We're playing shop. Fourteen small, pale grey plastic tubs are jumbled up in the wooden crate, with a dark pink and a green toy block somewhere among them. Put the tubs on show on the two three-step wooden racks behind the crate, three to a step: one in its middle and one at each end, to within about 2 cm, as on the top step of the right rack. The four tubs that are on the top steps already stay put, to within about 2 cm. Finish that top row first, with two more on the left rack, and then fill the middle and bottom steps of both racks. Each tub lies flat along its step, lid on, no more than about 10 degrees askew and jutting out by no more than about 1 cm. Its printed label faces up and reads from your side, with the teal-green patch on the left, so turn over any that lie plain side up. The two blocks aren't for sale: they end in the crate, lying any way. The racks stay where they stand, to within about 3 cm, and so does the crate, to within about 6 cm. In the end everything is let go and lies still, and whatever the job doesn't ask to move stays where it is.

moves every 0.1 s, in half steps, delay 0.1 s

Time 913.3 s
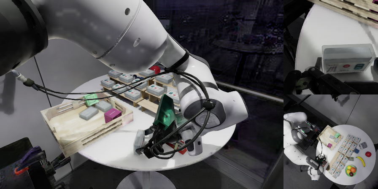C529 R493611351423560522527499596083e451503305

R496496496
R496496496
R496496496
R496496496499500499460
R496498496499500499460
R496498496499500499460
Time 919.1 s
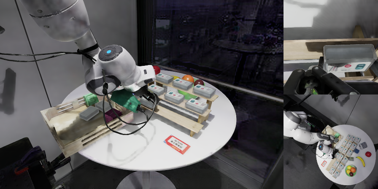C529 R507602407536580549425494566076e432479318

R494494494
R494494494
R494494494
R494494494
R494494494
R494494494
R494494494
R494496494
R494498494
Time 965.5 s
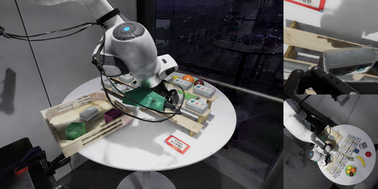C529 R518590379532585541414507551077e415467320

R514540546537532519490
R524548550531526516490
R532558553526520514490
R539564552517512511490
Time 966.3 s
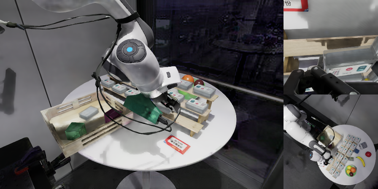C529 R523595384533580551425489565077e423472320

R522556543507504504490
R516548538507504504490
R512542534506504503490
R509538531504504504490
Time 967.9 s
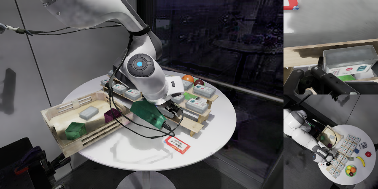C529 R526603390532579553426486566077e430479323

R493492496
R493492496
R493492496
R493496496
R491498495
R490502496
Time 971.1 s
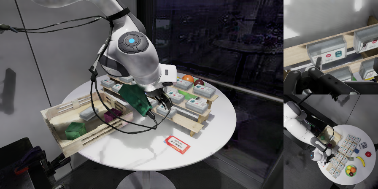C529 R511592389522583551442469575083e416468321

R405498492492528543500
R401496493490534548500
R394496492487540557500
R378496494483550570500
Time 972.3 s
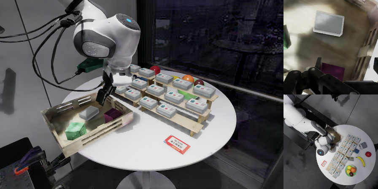C529 R454590393461587531545489589083e400461318

R428514497479516516500
R450522500486508506500
R475518500493502499500
R492512500
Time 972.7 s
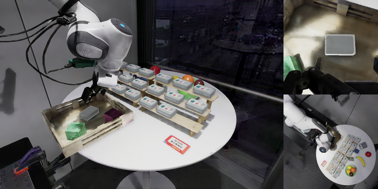C529 R444592393455586526552501586083e398461319

R501506501
R507504504500500494500
R509502503500500494500
R507502504500500494500
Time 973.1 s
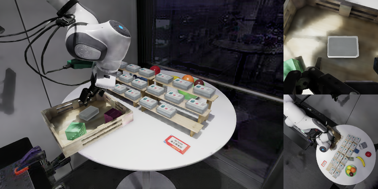C529 R444592393456586526552501586083e398461319

R504502501
hold
R501502496
R503500494
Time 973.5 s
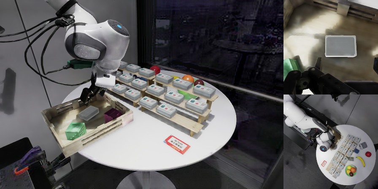C529 R444593394457586526552500586083e398461319

R503498494
R503498494
hold
hold
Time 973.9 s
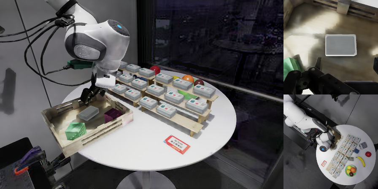C529 R444593393457587526552500585083e398461319

hold
hold
hold
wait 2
R492516506
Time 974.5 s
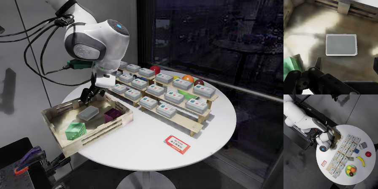C529 R444593393458587526552500586083e398461319

R483534512
R472558520
R467580529
R469580532
R475576534
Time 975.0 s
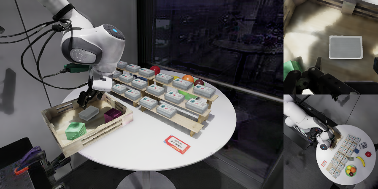C529 R440597393458588524551501586083e398461320

R485560533
R493546530
R498534526506500503500
R500528525507500501500
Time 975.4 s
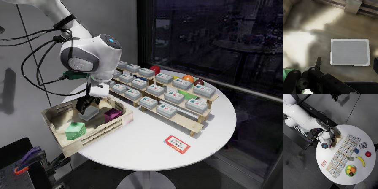C529 R437604394458588523551502586083e401463323

R500524525507502501500
R499524527507502501500
R499524527
R499526524
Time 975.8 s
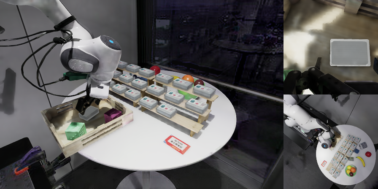C529 R437605395458588523551501586083e401463324

R499526524
R499526524
R499526524
R499526524
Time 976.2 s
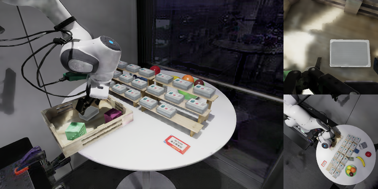C529 R437605395458588523551501586083e401463324

R499526524
R499526524
R498526523
R498526523
R498526523
R499528521
R499528521
R499528521
R498528523
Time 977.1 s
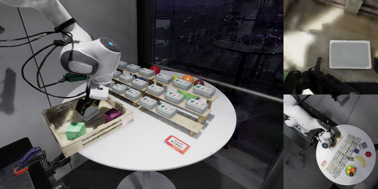C529 R436606395458587524551501586083e402463325

R498526523
R496528524
R496532524
R492538526
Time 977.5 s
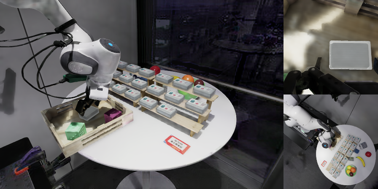C529 R436607396458587524551501586083e402464325

R489544526
R488548527
R489548526
R492540523
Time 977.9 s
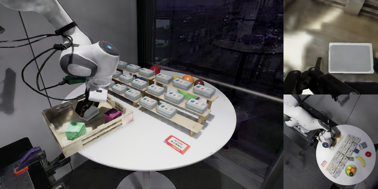C529 R434610397458587524551501586083e403465326

R495532520
R493532519
R493532519
R493532519
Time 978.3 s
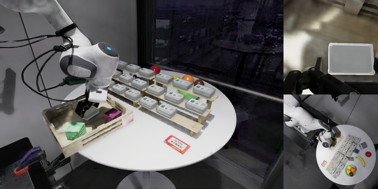C529 R434610397458587525551500586083e404465327

R493532516
R492528509
R490526507
R490526504
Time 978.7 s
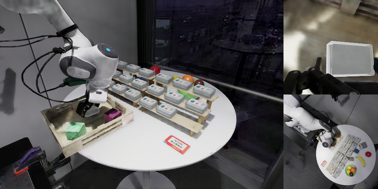C529 R435611399459587527552498586083e404465327

R490526504
R490526504
R490524504
R490524504
R490524504
R490524504
R490524504
R490524504
R490524504
R497510500
R504496496
R513482493
R520466488
R522460485
R524456484
R520460485
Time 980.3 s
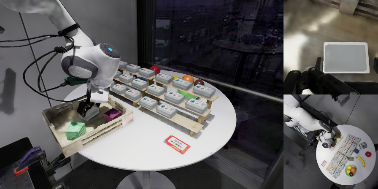C529 R436610398458587527552498586083e404465327

R512464487
R508470489
R507474490
R505474489
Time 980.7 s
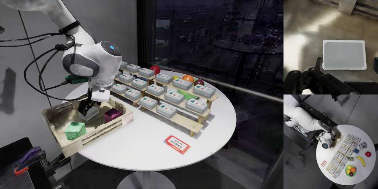C529 R437608398458587527552498586083e404465326

R505474489
R507476490
R506482494
R503490497
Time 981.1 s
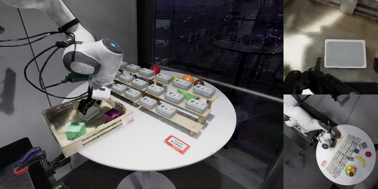C529 R438605397457587526551499586083e403464325

hold
R500504500
R499506499
R499506499
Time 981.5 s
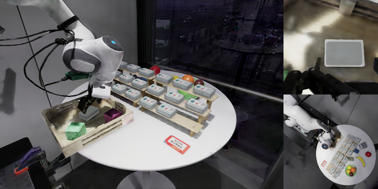C529 R438604397457587526551499586083e402464325

R500506500
R500506500
R500506500
R500506500
R500506500
R500506500
R500512503
R503518506
R500518506
R500518508
R500514511
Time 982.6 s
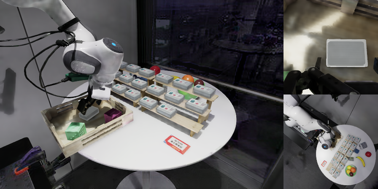C529 R437606396456586525551501586083e403464325

R502510513
R502508513
R503506514
R503508514
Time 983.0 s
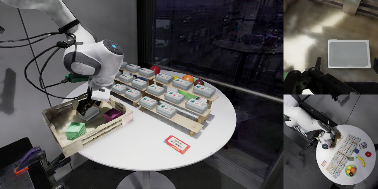C529 R436607396456586525551502586083e403464326

R500508514
R502510513
R502510513
R502510513
R502510513
R502510516
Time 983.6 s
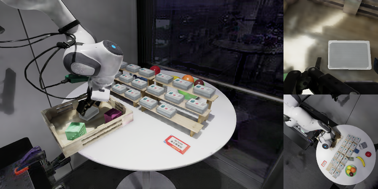C529 R436608396455586524551502586083e403464326

R502510516
R502510516
R502510516
R502510516
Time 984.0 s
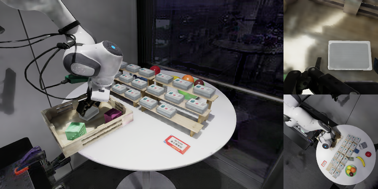C529 R436608396456586524551502586083e404465326

R502510516
R502510516
R502510516
R499512516
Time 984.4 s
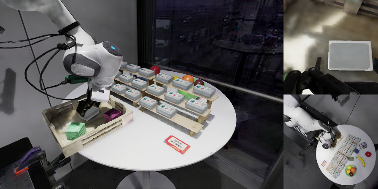C529 R436609396456586524551502586083e404465327

R497514517
R495520520
R490528521504502496500
R489530523504502496500
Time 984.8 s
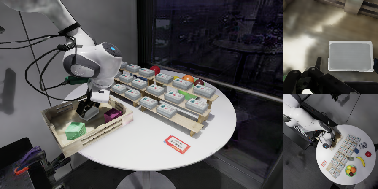C529 R435610397456587524550502586083e404465327

R485534524
R485532522
R483530517
R482530516
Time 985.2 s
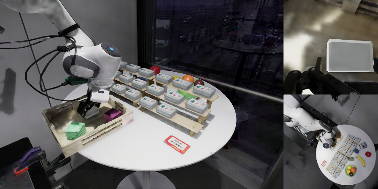C529 R436610398457587524551501586083e405465328

R482528516
R483528514
R483528514
R483528514
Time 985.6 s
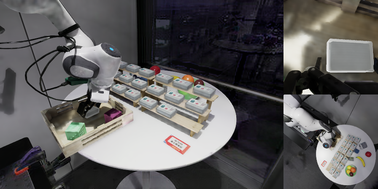C529 R436611398458587525552501586083e405466328

R482526510
R480526509
R482524507
R480524506
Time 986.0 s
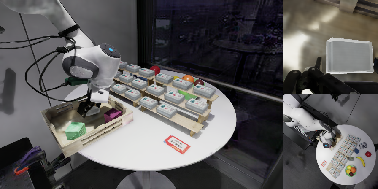C529 R436611399458587526552500585083e404465328

R480524506
R480524506
R480524506
R480524506
R480524506
R480524506
R480524506
R480524506
R480504503
R479484499
R486468497503494500500
R491450495504492499500
R500440494508472486500
R513434493512452473500
R513430493518424459500
R506428494522406449500
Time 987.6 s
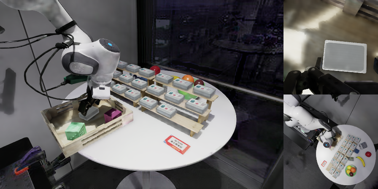C529 R437608399460589522539495592083e402464326

R499430496520390444500
R491434495519384440500
R489436495513380443500
R487438493509378445500
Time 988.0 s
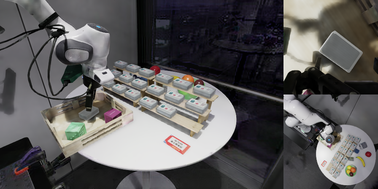C529 R437601399476597511475483595083e394461322

R489440492503386453500
R490442490501394459500
R493450490499414469500
R497458492500430475500
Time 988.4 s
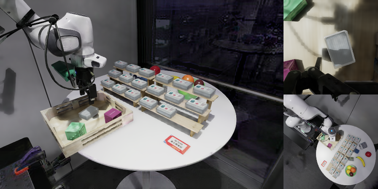C529 R435596399490600502431492572083e389459319

R501476493501454482500
R506492497501472487500
R506494497503484491500
R507492498504490493500
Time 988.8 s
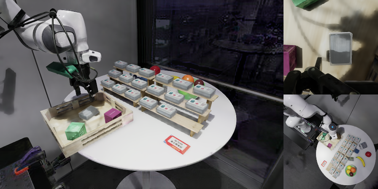C529 R434595399497600499416498554083e386458318

R507490501504494493500
R507488501504494493500
R507488501503496494500
R506486503504496496500
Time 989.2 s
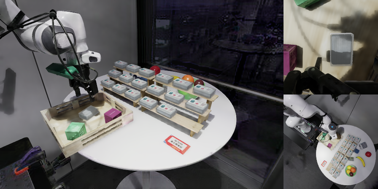C529 R435595398498600499415499553083e386458318

R504486501504496496500
R503488500
R501488496
R500490494
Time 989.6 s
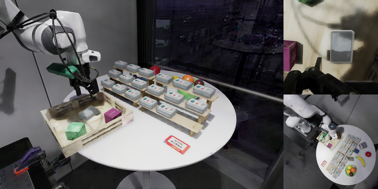C529 R435595399499600500414499551083e386458318

R501492493
R500496494
R501500496
hold
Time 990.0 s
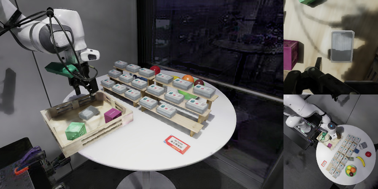C529 R435593398501600501414500551083e385458316

hold
hold
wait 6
R500520503499500501486
R499538504499500501486
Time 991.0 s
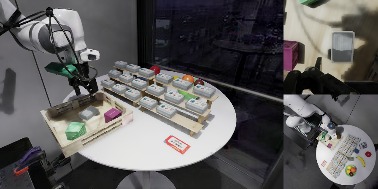C529 R435593398500600501414500551082e385458317

R499564504499500501487
R500586506
R500586506
R500576506
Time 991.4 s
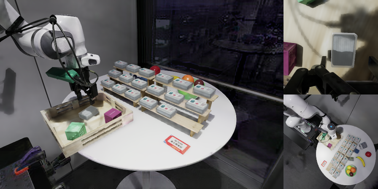C529 R435601398501600501413500549069e388459320

R502560507
R500546508
R502538510
R502536510
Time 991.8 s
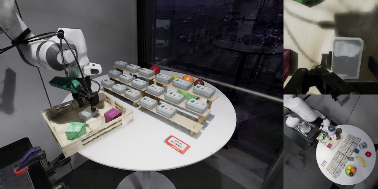C529 R435608397500600500413500549069e393461325

R502534510
R502534510
R502528510
R502520510
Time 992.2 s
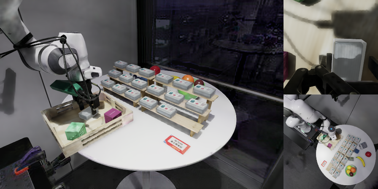C529 R435611398500600500413500548069e395462327

R502514510
R502510510
R503508511
R503508511
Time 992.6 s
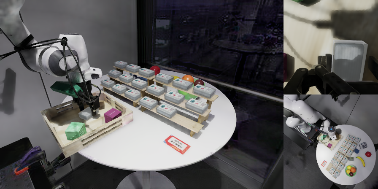C529 R435613397500600500413500549069e396463328

R502508510
R503508508
R503506506
R501504504
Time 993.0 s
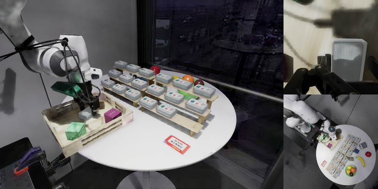C529 R435613398500600500414500551069e396463329

hold
hold
R500496497
R500496497
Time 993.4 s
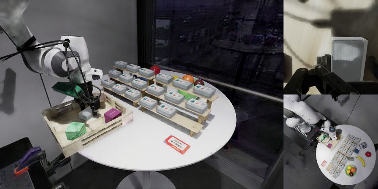C529 R435614399500600500414500551069e397464329

R500496497
R500496497
R500496497
R500496497
R500496497
R500496497500500500460
R500496497500500500460
R500496497500500500460
R500496497500500500460
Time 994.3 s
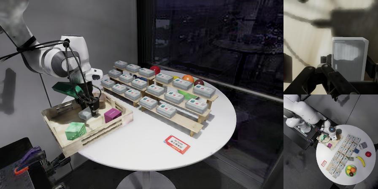C529 R435614399500600500414500551053e397464329

R500496497500500500460
R500496497500500500460
R500496497
R500496497
R500496497
R500498497
R497482492
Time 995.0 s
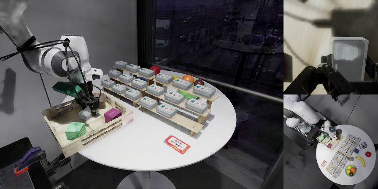C529 R435614399500600500414500551052e397464329

R493466487
R494428489
R493396490
R491370492
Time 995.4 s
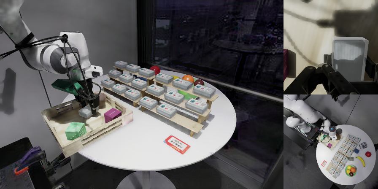C529 R436609399501600500414501551052e394462326

R489356497
R486368500
R485386505
R486418509
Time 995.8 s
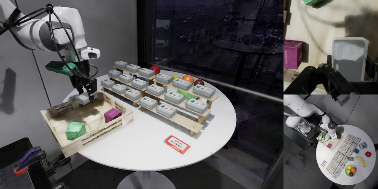C529 R437590397502600500415502552052e384458315

R486444512502496507490
R486472514502496507490
R488490516502496507490
R488498516500498508490
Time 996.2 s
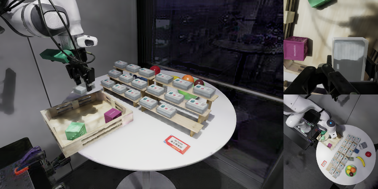C529 R437580397503600500414503552052e378456309

R486500514500498508490
R486500514500498508490
R488500516502498507490
R490500516500498506490
